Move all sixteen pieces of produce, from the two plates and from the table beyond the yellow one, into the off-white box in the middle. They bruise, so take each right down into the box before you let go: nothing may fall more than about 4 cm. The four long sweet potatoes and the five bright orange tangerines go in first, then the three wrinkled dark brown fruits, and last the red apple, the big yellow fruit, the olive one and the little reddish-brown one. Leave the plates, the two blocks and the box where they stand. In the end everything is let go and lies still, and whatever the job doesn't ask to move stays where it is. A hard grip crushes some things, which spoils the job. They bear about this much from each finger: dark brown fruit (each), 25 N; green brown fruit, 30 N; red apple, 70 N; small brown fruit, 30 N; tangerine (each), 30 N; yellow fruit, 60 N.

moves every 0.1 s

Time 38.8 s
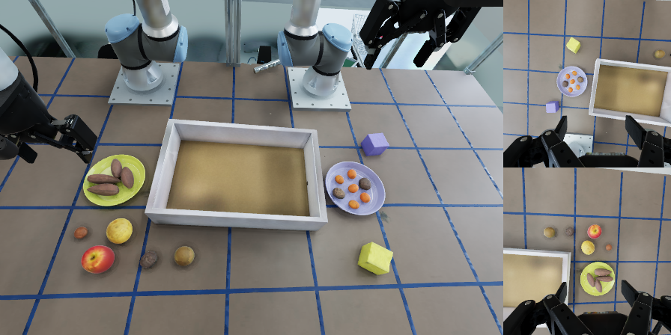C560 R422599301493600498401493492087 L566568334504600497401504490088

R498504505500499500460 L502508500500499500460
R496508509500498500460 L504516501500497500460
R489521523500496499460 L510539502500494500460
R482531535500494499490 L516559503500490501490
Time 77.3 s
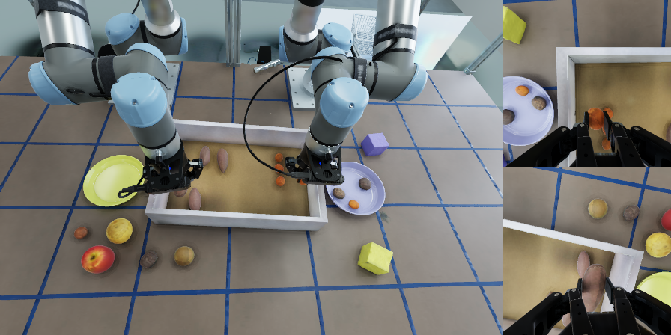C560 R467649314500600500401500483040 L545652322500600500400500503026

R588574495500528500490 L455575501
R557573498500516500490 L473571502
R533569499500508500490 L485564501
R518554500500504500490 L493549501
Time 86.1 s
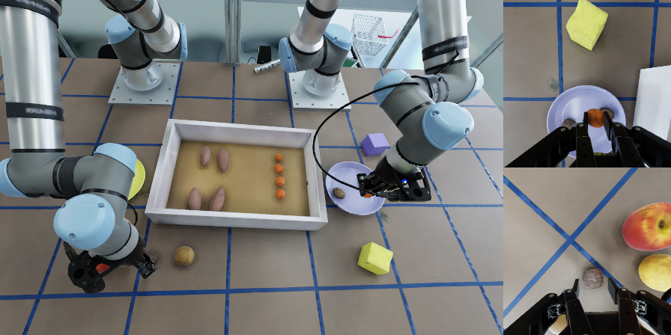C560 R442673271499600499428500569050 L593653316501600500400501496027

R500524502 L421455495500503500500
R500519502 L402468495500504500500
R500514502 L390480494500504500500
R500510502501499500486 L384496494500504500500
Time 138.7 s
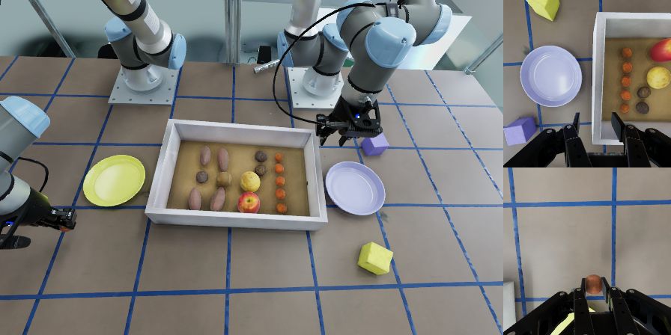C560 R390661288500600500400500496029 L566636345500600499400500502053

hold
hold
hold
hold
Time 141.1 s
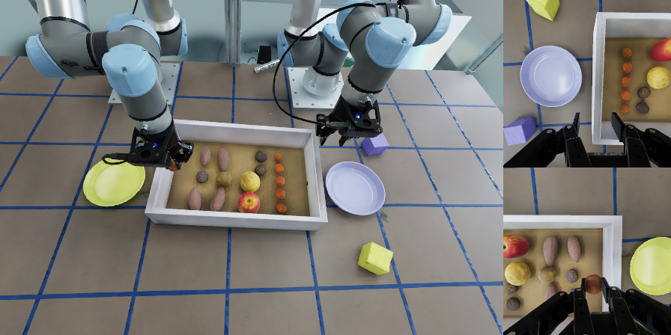C560 R459644329500600500400500501029 L566636345500600499400500502053

R601503562
R600511561
R599519561
R590538554
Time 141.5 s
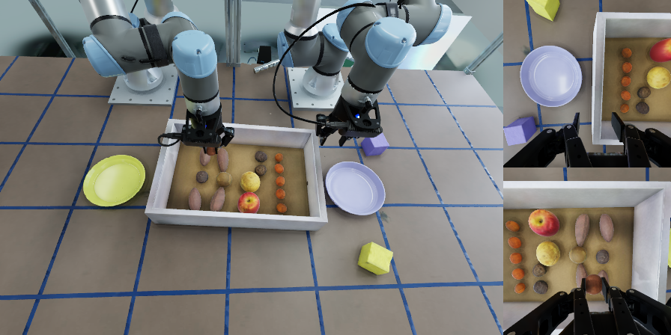C560 R483646344500600500400500501029 L566636345500600499400500502053

R582554549
R562566538
R546574529
R528571519
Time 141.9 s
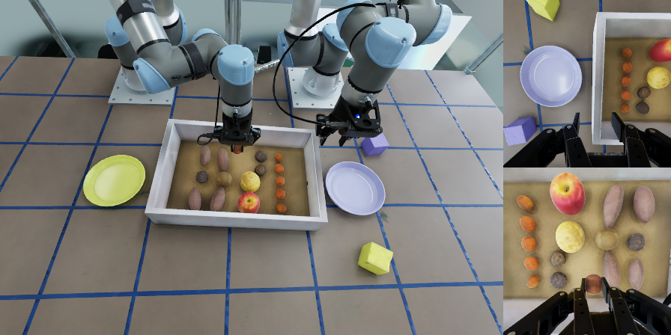C560 R500660353500600500400500501029 L566636345500600499400500502053

R516566512
R507552507
R503540505
R501527503501501500514
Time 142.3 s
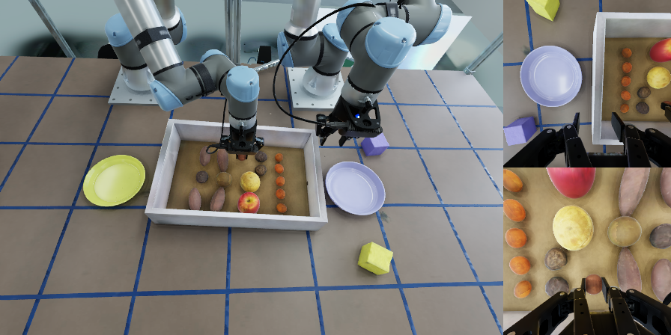C560 R503672355500600500400500501029 L566636345500600499400500502053

R500517502501501500514
R499510502501501500514
R499507501501501500514
R499505501501500500507
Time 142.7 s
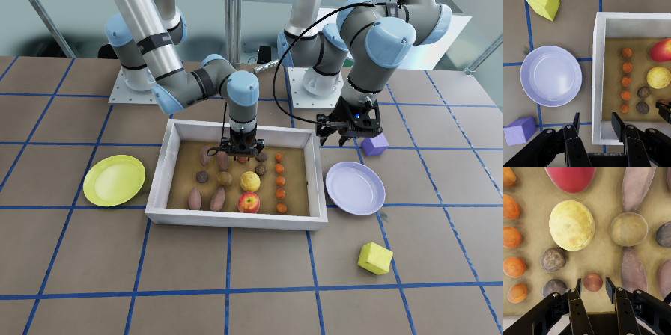C560 R503675355500600500400500502043 L566636345500600499400500502053

R499504501
R499502501
hold
hold
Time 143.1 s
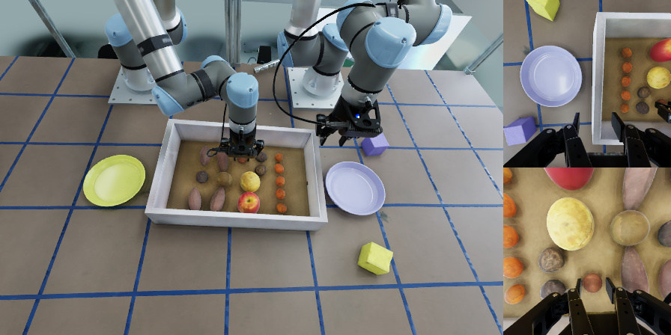C560 R503676356500600501400500502043 L566636345500600499400500502053

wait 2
R500493500
R500487500
R500469499
R501453498
R501432498
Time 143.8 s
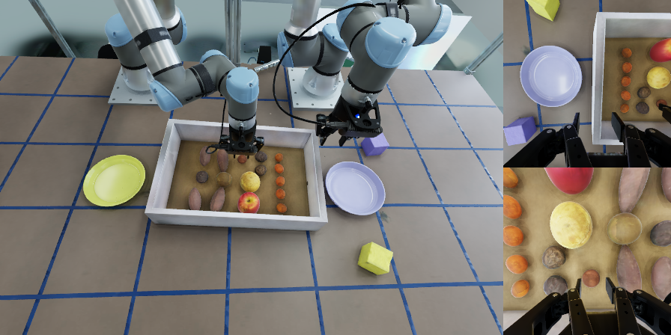C560 R503671356499600501400499502043 L566636345500600499400500502053

R501416498
R501412499
R501412500
R501428500
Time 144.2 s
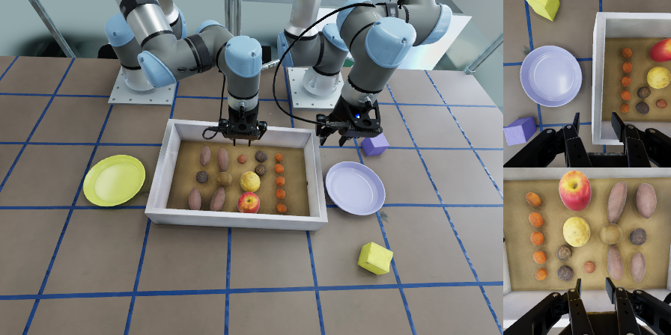C560 R503651356500600501400499502043 L566636345500600499400500502053

R501443500
R501462500
R501477500
R501486500
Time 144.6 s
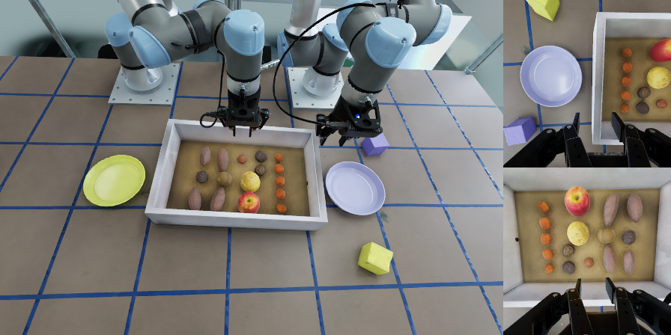C560 R503641356500600501400499502043 L566636345500600499400500502053

R501492500
R501495500
R501496500
R501497499
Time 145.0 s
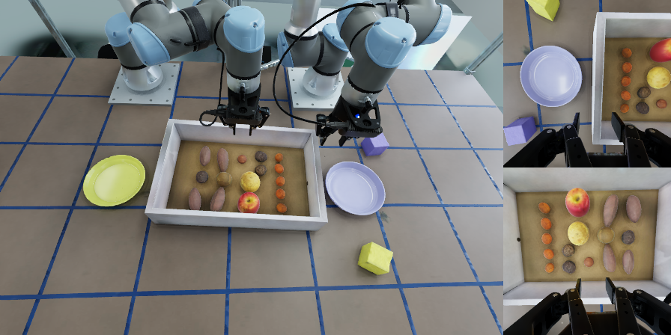C560 R503640356500600501400500502043 L566636345500600499400500502053

R501498499
hold
hold
hold
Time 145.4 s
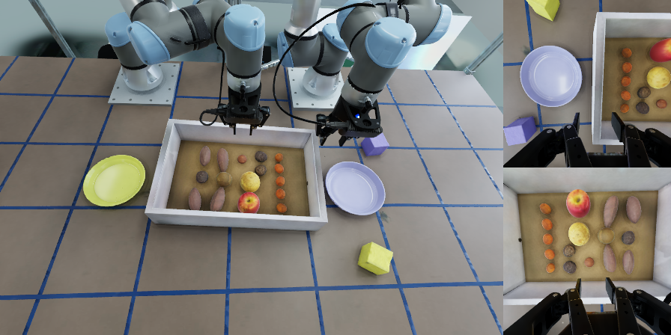C560 R503639355500600501400500502043 L566636345500600499400500502053

hold
hold
hold
hold
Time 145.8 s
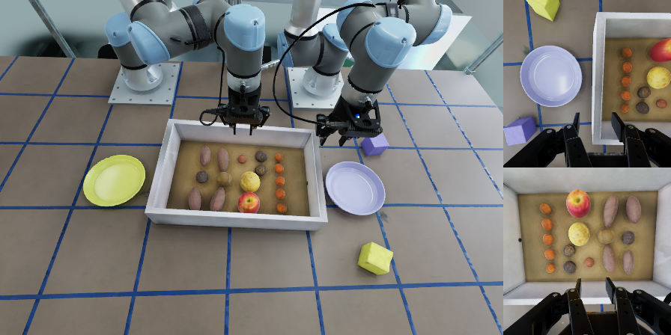C560 R503639355500600501400500502043 L566636345500600499400500502053

hold
hold
hold
hold
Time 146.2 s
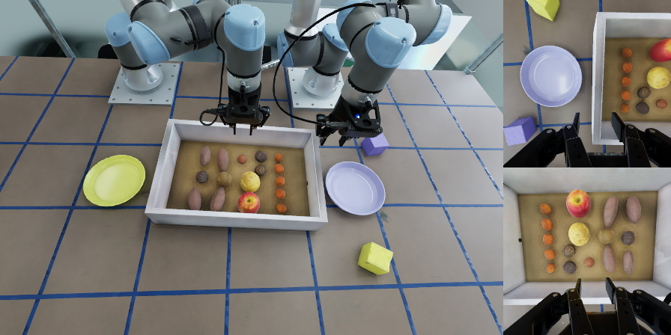C560 R503639355500600501400500502043 L566636345500600499400500502053

hold
hold
hold
hold
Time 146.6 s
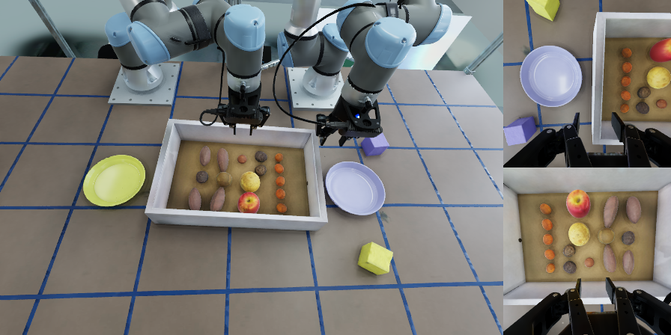C560 R503639355500600501400500502043 L566636345500600499400500502053

done
